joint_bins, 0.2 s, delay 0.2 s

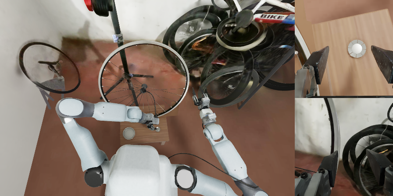R joints -149 16 111 129 77 2 10, 519 -342 341, 98 22 0, 22 -96 17, 44. L joints 119 66 -80 -121 -94 22 10, 316 -98 88, 0 -54 -84, -100 6 -4, 61. Camera 69 -32 1130, 42 2 -91, 5 -100 0

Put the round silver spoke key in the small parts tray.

128 128 128 128 128 128 128 112 127 131 130 129 125 127 130 157
